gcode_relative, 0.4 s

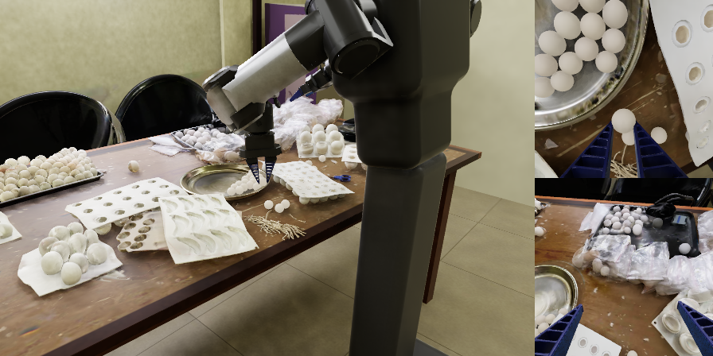R 446 -221 255, 83 11 -54, 14 -99 0, 103. L 334 80 63, -5 -5 -100, -67 -74 7, 24. Camera -464 896 543, 64 -67 -38, -72 -69 0

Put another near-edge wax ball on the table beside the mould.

T2 G91 G1 X-45.9 Y0.3 Z-37.1 A-0.1 B0.0 C-1.7 S17.0
